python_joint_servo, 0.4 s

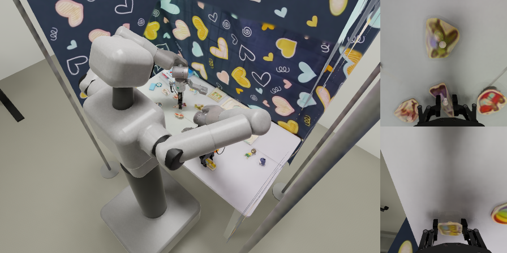R joints 98 29 -134 -113 62 63 22, 254 -197 21, -13 -27 -96, 99 3 -14, 41. L joints -98 28 130 -84 -100 55 -2, 431 175 17, 2 2 -100, -78 -63 -3, 21. Camera -247 -557 1118, 43 42 -80, 70 -72 0
right.servo_j([1.713, 0.500, -2.347, -1.976, 1.075, 1.101, 0.381])
right.gripper.move(0.041)
left.servo_j([-1.708, 0.496, 2.272, -1.469, -1.739, 0.967, -0.030])
left.gripper.move(0.021)

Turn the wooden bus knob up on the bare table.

right.servo_j([1.813, 0.609, -2.377, -2.034, 1.029, 0.963, 0.454])
right.gripper.move(0.000)
left.servo_j([-1.742, 0.577, 2.271, -1.454, -1.672, 0.923, -0.246])
left.gripper.move(0.022)
